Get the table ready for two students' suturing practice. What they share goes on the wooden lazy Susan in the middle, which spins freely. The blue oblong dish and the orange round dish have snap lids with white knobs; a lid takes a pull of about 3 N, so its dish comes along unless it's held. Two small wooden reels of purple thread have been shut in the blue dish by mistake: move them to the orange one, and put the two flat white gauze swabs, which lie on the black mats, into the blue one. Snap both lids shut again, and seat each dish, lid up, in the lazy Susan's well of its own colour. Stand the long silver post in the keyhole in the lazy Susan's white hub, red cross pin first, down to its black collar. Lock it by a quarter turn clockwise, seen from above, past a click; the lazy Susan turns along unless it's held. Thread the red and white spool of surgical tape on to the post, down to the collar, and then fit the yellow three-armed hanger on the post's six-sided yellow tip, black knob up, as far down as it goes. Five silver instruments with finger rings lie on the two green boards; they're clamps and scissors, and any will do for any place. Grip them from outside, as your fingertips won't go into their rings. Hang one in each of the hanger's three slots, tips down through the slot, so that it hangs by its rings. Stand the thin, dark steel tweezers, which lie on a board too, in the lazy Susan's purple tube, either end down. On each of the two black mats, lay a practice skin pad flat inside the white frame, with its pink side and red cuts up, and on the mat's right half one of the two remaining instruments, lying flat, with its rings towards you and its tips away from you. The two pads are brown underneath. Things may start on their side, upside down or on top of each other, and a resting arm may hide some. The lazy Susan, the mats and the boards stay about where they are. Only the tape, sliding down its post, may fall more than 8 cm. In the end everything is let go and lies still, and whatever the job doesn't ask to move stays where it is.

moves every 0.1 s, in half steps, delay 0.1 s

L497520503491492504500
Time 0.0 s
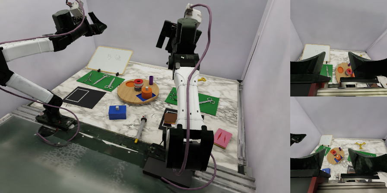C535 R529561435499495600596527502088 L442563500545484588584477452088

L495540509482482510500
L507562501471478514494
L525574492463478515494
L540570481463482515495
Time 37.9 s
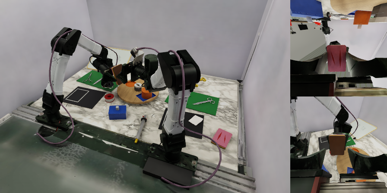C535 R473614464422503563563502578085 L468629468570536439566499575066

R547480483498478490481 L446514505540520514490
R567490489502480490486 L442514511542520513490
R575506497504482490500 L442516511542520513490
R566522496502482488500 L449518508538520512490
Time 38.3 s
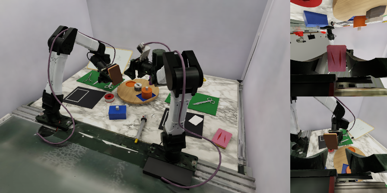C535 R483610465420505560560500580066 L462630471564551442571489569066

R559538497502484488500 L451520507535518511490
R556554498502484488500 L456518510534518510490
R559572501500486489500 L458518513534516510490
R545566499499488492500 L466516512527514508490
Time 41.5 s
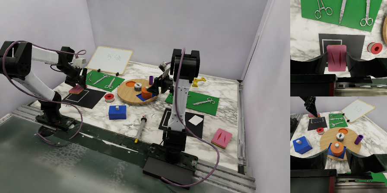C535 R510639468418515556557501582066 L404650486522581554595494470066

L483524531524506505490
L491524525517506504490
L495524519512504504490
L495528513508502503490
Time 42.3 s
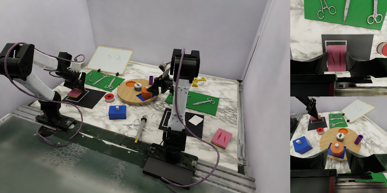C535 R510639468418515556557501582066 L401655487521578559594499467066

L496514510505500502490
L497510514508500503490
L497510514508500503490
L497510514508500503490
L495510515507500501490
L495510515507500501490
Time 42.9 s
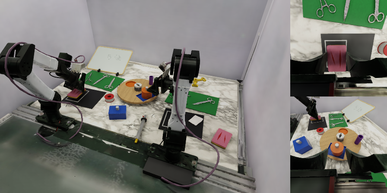C535 R510639468418515556557501582066 L401655487521578559594499467066

L496510512505500502490
L498506510
L498500512507500501490
L498494512507500501490
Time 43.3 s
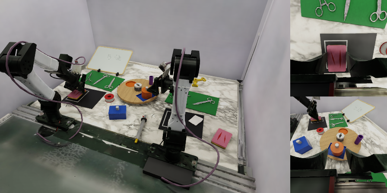C535 R510639468418515556557501582066 L401657487521578559594500467066

L497496508
L497498503
hold
hold
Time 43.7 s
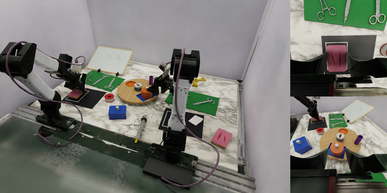C535 R510639468418515556557500582066 L401657489521576561594501466066

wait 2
L499500503500498500490
L499500509504498498490
L500508504
L498514501499498498490
L498518496
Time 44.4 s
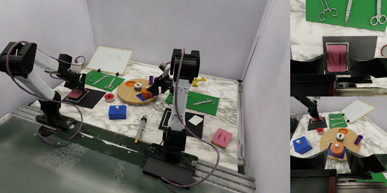C535 R510639468418515556557500582066 L401657489520576562594502467066

L498516496
L501514497
L503512497497500499490
L504506498
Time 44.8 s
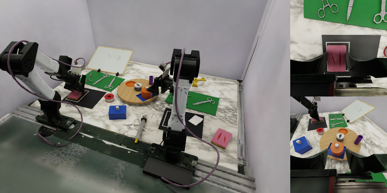C535 R510639468418515556557500582066 L400659489520576562595502468066

L504502498497500499490
L504502498
L504502498
L504504498
L504504498
L503502497
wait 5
R496500512502502499476 L499502498497500499516
R492500523506506498476 L499502498497500499516
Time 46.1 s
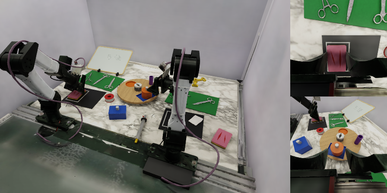C535 R510639468419515556557501582063 L400659489520576562595501468066

R480508530506504498482 L501502497498500501515
R466516534
R457526531500498500500 L503498486494502500500
R456530529 L503496475487502501500
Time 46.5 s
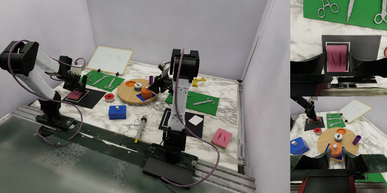C535 R509640471420516558559499581043 L400660489520576561595501468081

R467522525500496500500 L503486466485504500500
R477514523 L505474461485504500500
R484508513 L503448471493504499500
R486504508501498502500 L500430485
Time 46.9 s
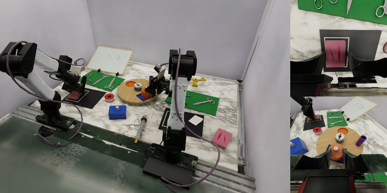C535 R505644473420517557558500581043 L399659484519581555595499469081

R487504505 L502436495
R487504505 L502444499506504498500
R487504505 L501458497506504498500
R487504505 L501458502508504499500
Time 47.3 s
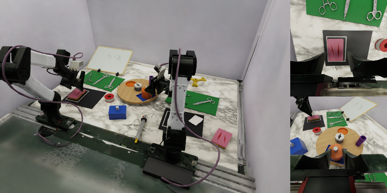C535 R505644473420517558558500581043 L400651484519581556595499468081

R487504505 L502454510510504498500
R489504505 L504454514512504497500
R493504505 L503464512510504498500
R498500505 L503468512510504498500
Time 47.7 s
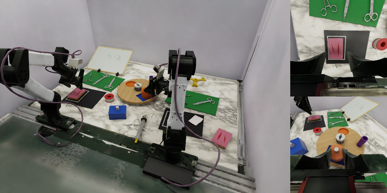C535 R504644473419517557558501582043 L399647483519580557595499469081

L504468514510504498500
L503464518512504497500
L502470516511504500500
L502478514511504500500
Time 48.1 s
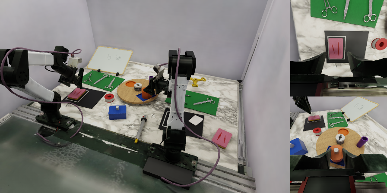C535 R504644473419516557557500582043 L399645483519579557595499469081

L503482512508504499500
L503482512508504499500
L503482512508504499500
L503482512508504499500
L503482512508504499500
L503482512508504499500
L505484511508502499500
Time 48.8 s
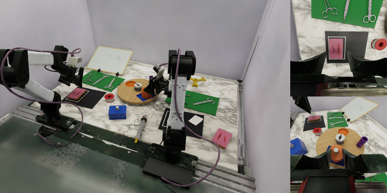C535 R504644473419516557557500582043 L399645484520579558595499468081

L504488509506502500500
L502494506
L502496506
L502498504
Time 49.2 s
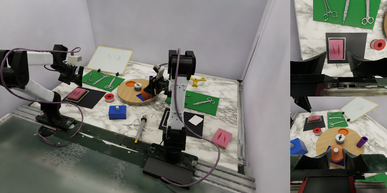C535 R504644473419516557557500582043 L399643485521578560595500468081

L502498504
hold
hold
R499500498500498500460
R500500500500500500460
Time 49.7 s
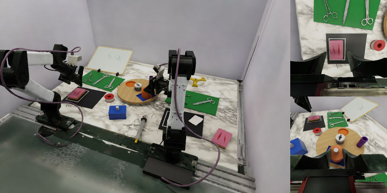C535 R504644474419516557557500582036 L399643485521577560595500467081

R499500498500500500471
R499502498500500500484
R499502498500500500484
R499502498500500500484
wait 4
R500498496496500500490 L515494500499510498500
R499496492490500502490 L533490501500522494500
R495482489486500502490 L556476509503536492507
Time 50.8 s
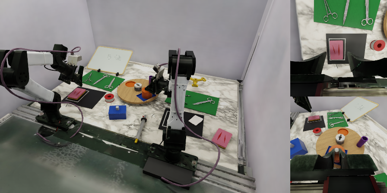C535 R504644474419516557557500582017 L400642485521577561594500467081

R494470485479500502490 L575470514506548489507
R491442489479498502490 L586470518508554488505
R491414495486498502490 L589472521510554487500
R494414502492498501490 L572480518509544490500
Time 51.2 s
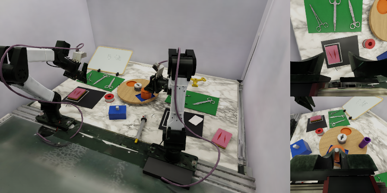C535 R503642472419520555557508582017 L409638488536573558586497450087

R494408507 L567484515507542491500
R491410510496496502490 L562486513508540492500
R486404514 L566488512507542491500
R489414511 L555490507506534493500
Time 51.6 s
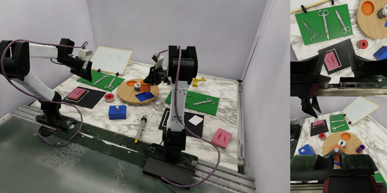C535 R502630474418521554556509582017 L417635491549570552576496435087

R485410517503494501490 L554492506505534491500
R482414525504492500490 L557492507505536491500
R477406538504490500490 L564494508505540491500
R480420530504492500490 L555496503505534491500
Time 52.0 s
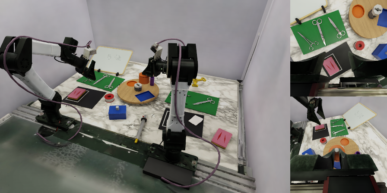C535 R499618479417520552554507584017 L424635493558568546565496424087

R473440535504490500490 L555496503505536491500
R466462538503488501490 L557496502505538491500
R457462553504484500490 L565498505505542491500
R465464541504486500490 L554500499503534492500
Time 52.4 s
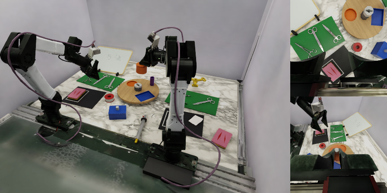C535 R495609487415518550551503586017 L431634495565565538554496416087

R463476541509486501490 L555500497502536490500
R458494544512484502490 L559500497502540490500
R454504550512484502490 L565502501502542490500
R452526546513484501490 L568508496501544491500
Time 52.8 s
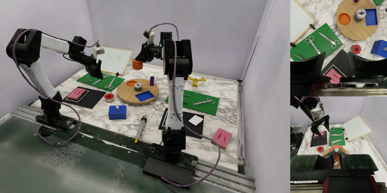C535 R489608495413517546546501589017 L438634497572563529540496409087

R455536538515486500490 L564512488498546490500
R461536536518486501490 L561512485496546491500
R467542531518488501490 L560514484496546491500
R473546524514488503490 L558516478494544492500
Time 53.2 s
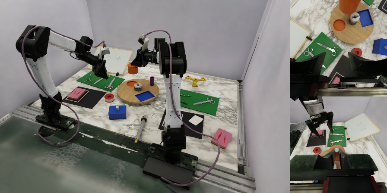C535 R482619501410517541542502591017 L446635500578560517523497403087

R478550516512490502490 L556516474494544492500
R483532511512490502490 L545514473492536492500
R485538506510492502490 L550518475492540492500
R486544502507492501490 L555520475492546490500
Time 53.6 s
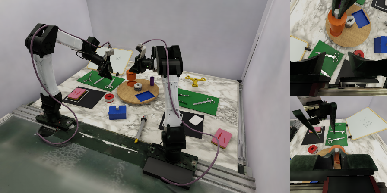C535 R479631503410518539540503592017 L454637501581558504506499400087

R489538500507492501490 L553520476490544491500
R491538495504492500490 L559528475490548491500
R493530494504492500490 L560530473490548491500
R495514493505492502490 L551524472490540491500
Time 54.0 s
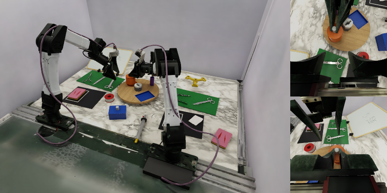C535 R478639504409519538539504592017 L462640504583556490488501401087

R495504493505494502490 L546524470488534492500
R496500491505494502490 L534522468487528495500
R496496491505494502490 L536516478489524494500
R496498491505494502490 L532518478487522495500
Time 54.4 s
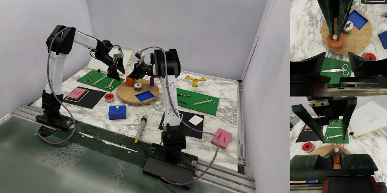C535 R478641504409518538539503592017 L469643506582554480474503403087

R498500490503494501490 L524518470485518495500
R498498490503494501490 L519516468486516497500
R499496492 L517514469486514497500
R501494493 L518512471486512497500
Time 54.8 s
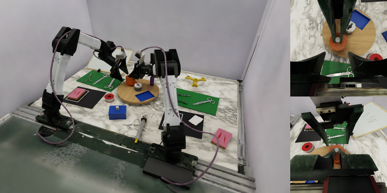C535 R478641505409518538539502592017 L472645508581553476468505405087

R502492495501496502490 L519514473484512498500
R502492495 L513514469484510498500
R503492497 L508512468484508498500
R503492497 L501508467485506500500
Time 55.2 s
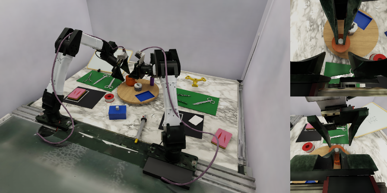C535 R478641504409518537538502592017 L474645509581553474466506406087

R503492497 L501506467485506500500
R503492497 L501506467485506500500
R503492497 L501506467485506500500
R503492497 L501506467485504500500
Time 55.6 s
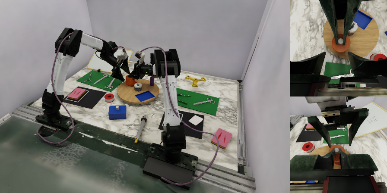C535 R478641504409518537538502593017 L474646509581553474465507406087

R504494498 L501506467485504500500
R502494499 L503506471487504499500
R502494499 L502506473487504499500
R500494500 L500508480489502500500
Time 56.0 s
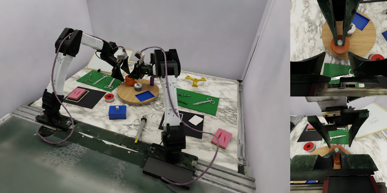C535 R477641503408517535536503593017 L475645507581551471464504407087

R500494500 L497508488494500500500
R500496500 L498506496
R501496502 L497504499
R501496502 L497504499
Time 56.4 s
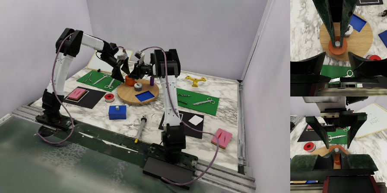C535 R477640503408517535536503593017 L475646505581550469463501407087

R501496502 L497504497
R500496500 L497504499
R500496500
R500496500 L500496504
R501496502 L500496504
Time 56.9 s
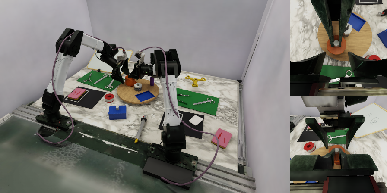C535 R477640503408517535536503593017 L474647504580550468463500407087

R501496502 L502496504
R501496502 L502496504
R500496500 L499496503
R500496500
R500496500
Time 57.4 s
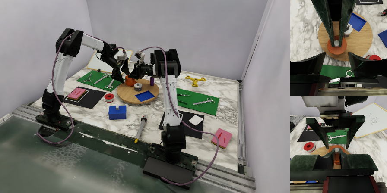C535 R477640503408517535536503593017 L475647505581550469464500407087

R505500502504500498490
R510504502503500497490
R515506505
R516510508502500495490
R522510510
R520508511
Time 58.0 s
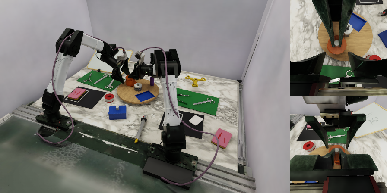C535 R478641503408518535536502593017 L475647505581550469464500407087

R519504514504500498490
R514504514
R509502511504500498490
R506504508
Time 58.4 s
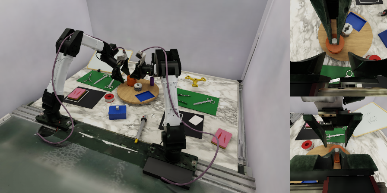C535 R480641504409519536537500593017 L475647505581550469464500407087

R505506507
R504506505
R505506507
R505506507
R505506507
R505506507
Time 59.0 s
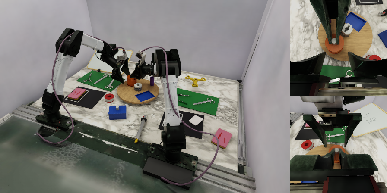C535 R480641505409519536537499593017 L475646505581550469464500407087

R505506507
R504508505
R505512502
R504514498
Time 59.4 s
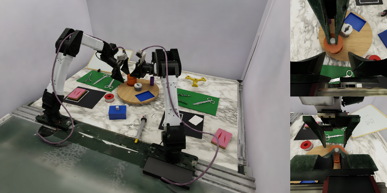C535 R480640505409518537537498593017 L475646505581550469464501407087

R501514497
R499510498
R498506496
hold
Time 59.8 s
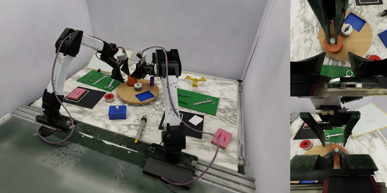C535 R481641505409519537537499593017 L475646505581550469464501407087

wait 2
R497500499502500504490
R497502497503498507490
R498508496501500508490
R501516493499500507490
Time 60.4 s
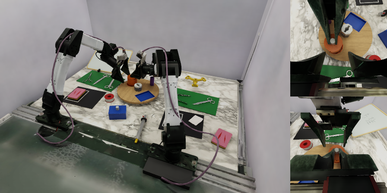C535 R480641506408517536536498593017 L475646505581550469464501407087

R501514493496502506490
R502506495
R501502497
R501504497
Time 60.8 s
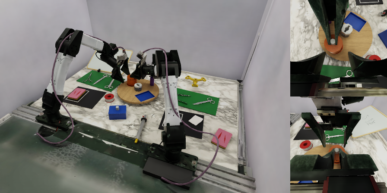C535 R480641506408515536536498593017 L475646505581550469464501407087

R503504497
R503504497
R503506497
R503506497
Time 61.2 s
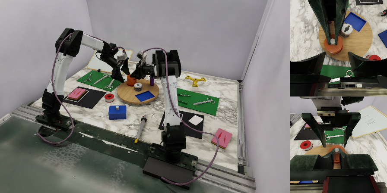C535 R480641506408515536536498593017 L475646505581550469464501407087

R503506497
R503506497
R501504497
hold
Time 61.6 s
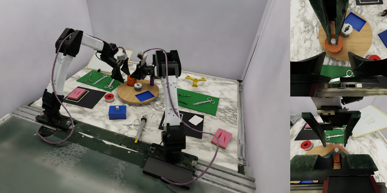C535 R480642505408515536537500593017 L475646505581550469464501407087

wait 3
R497504503
R495510504
R493516505500498500490
R493518503
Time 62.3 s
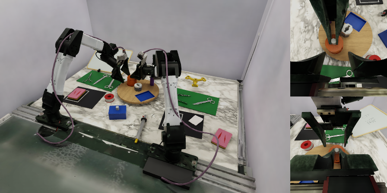C535 R480642505408515536537500593017 L475646505581550469464501407087

R494516502
R496506502498500501490
R496502502
R496502502
